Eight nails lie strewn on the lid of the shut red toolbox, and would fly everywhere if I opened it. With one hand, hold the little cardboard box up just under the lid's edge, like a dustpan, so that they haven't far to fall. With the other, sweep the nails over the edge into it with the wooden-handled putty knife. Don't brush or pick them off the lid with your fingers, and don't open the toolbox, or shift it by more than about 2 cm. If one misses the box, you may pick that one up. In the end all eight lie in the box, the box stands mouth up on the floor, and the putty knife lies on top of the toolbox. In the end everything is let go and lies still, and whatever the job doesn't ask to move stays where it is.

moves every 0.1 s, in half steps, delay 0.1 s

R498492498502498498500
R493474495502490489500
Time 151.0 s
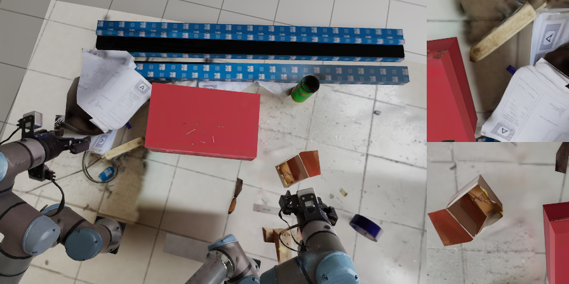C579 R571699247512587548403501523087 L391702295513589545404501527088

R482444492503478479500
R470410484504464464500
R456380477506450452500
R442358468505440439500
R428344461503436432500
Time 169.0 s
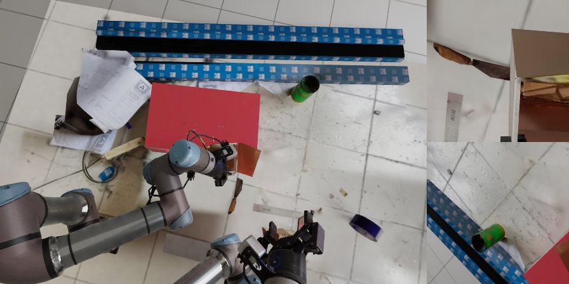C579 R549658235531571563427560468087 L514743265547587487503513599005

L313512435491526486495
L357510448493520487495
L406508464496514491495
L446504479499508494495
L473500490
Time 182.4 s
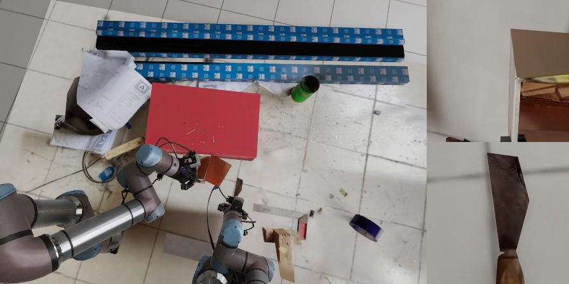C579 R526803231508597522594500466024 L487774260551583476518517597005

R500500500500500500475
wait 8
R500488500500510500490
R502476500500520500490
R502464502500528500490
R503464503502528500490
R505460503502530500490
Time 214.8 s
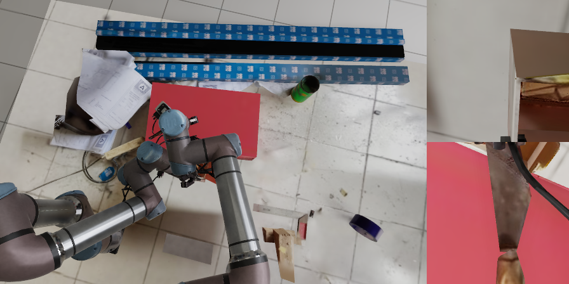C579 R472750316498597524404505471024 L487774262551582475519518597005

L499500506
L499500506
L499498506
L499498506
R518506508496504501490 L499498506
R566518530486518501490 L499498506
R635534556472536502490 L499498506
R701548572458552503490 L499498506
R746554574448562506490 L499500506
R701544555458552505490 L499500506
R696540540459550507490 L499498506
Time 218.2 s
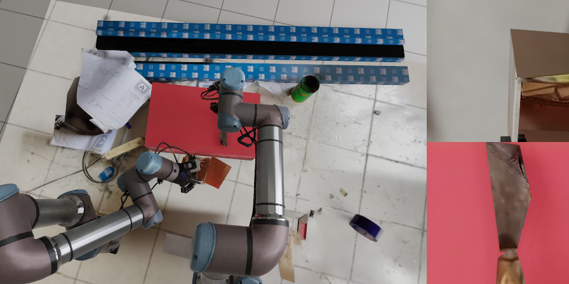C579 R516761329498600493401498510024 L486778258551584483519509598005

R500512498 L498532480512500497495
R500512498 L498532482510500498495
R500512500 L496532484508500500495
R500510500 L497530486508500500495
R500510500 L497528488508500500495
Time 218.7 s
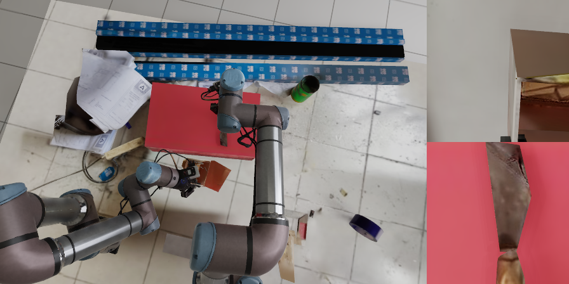C579 R516763329498600493401498510024 L486782255552585488519503598005

R500508500 L498524490506500499495
R500508498 L498522492
R500506498 L499520494
R500506498 L499518496
R500506500 L500518498
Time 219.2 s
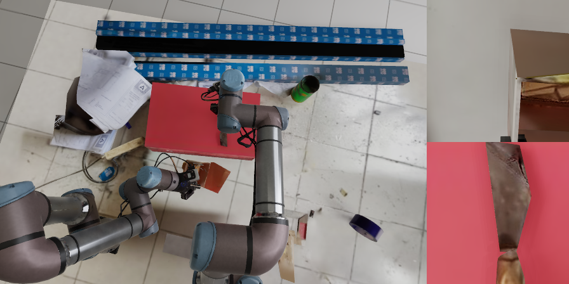C579 R516764329498600493401498510024 L486786254552585490519500598005

R500506500 L500516498
R500506500 L500514498
R500506500 L500514498
R500504500 L500512498
R500504498 L500512498
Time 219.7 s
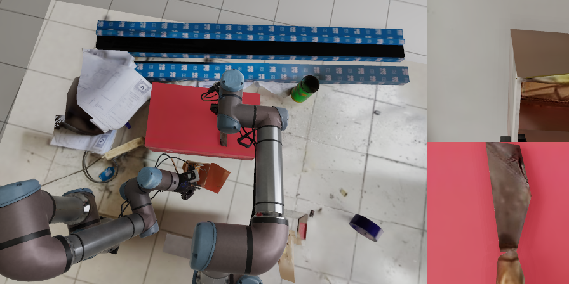C579 R516764329498600493401498510024 L486788253552585490519500598005

R500504498 L500510498
L500510498
L500508498
R500502500 L500508498
L500508498
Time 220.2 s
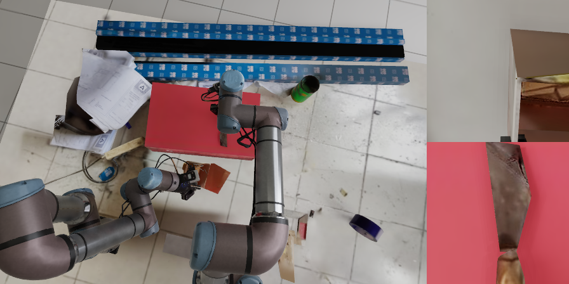C579 R516765329498600493401498510024 L486790253552585490519500598005

L500508500
R500502500 L500510500
L500510500
L498510498
L498508498
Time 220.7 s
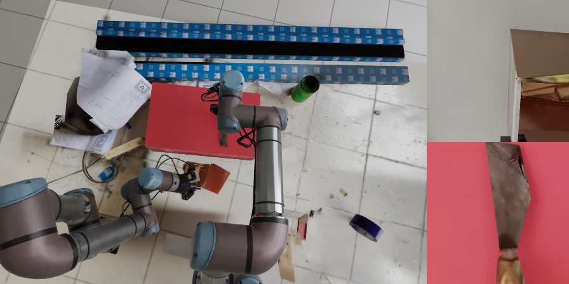C579 R516765329498600493401498510024 L486791253552585490519500598005

L498506498
L500502500
hold
hold
R500500500500500500523 L500500500500500500525
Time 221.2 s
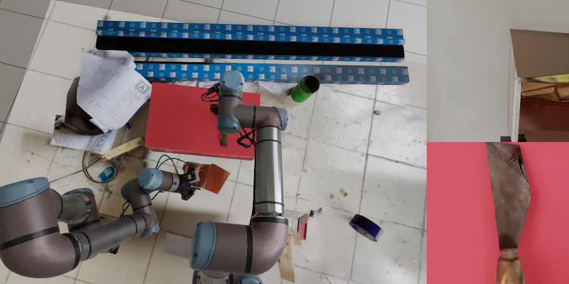C579 R516765329498600493401498510024 L486792253552585490519500598005

R500500500500500500523 L500500500500500500525
R500500500500500500523 L500500500500500500525
R500500500500500500523 L500500500500500500525
R500500500500500500517 L500500500500500500519
hold
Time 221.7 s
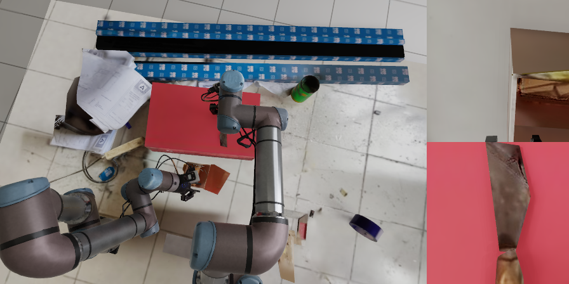C579 R516765329498600493401499510047 L486792253552585490519500598029

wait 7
R500492500 L500488500
R500484500 L500476500
R500484500 L500476500
R500476502 L502466502
R500472502 L502462502
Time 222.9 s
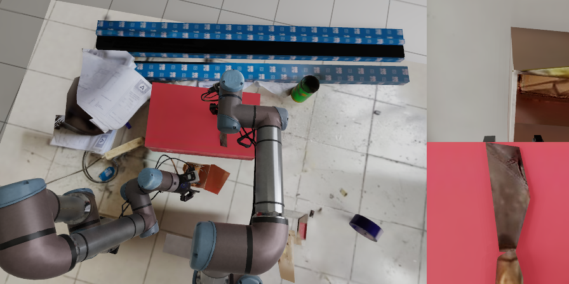C579 R516765329498600492401499510047 L485790253552585490519500598030

R500466502 L502456502
R500462502 L500452500
R500462500 L500454500
R500462500 L502452500502500508500
R500462500 L504452501504500518500
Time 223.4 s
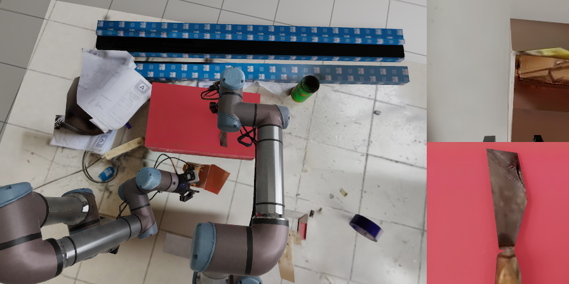C579 R516761329498600492401499510047 L485784253552585490519500598030

R500462500 L506452501506500525500
R500460502 L506450501507500529500
R500460500 L506450501507500533500
R500460500 L506448499507500533500
R500462500 L504448499508500535500
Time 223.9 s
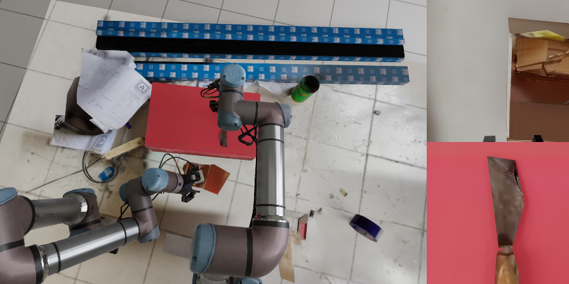C579 R516756329498600492401499510047 L486777253541591492519500598030

R500464500 L504448499508500535500
R500466502 L504448501506500536500
R500468502 L506448501506500534500
R500468502 L506448501506500534500
R500468500 L506448499507500533500
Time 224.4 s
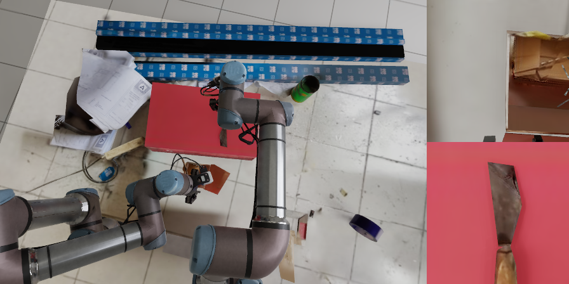C579 R516752329498600492401499510047 L487770253523597496519500598030

R500474500 L504460499506500525500
R500480500 L502472500504500518500
R500486500 L502484500502500510500
R500490500 L502492500
R500494500 L502496500
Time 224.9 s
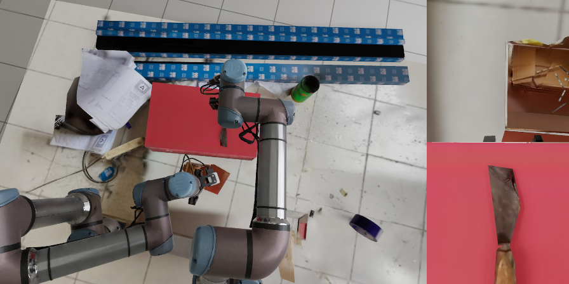C579 R516749329498600492401499510047 L487765252511599498519500598030

hold
hold
hold
hold
hold
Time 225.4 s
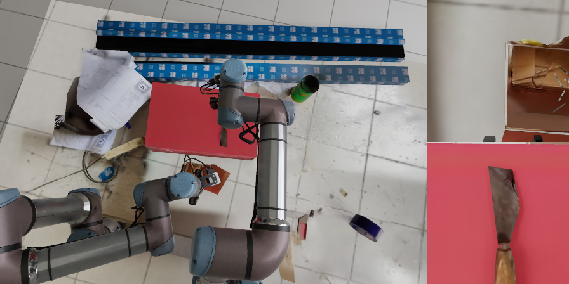C579 R516748329498600493401499510047 L488764252510599498519500598030

hold
hold
hold
hold
hold
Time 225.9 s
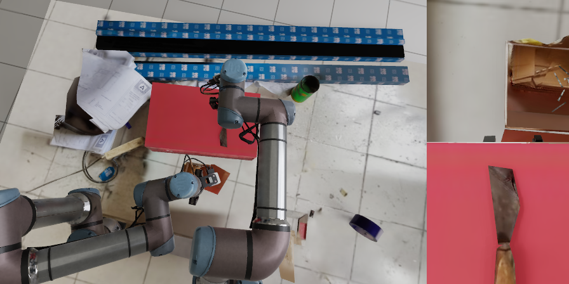C579 R516748329498600493401499510047 L488764252511599498519500598030

hold
hold
hold
hold
hold
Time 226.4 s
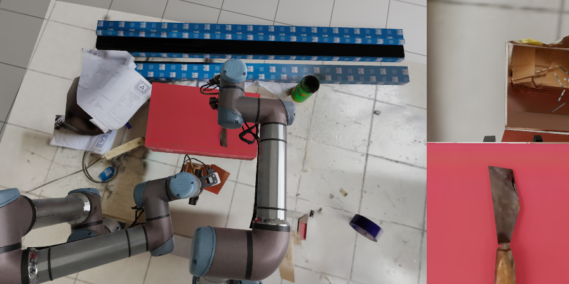C579 R516748329498600493401499510047 L488765252511599498519500598030

done
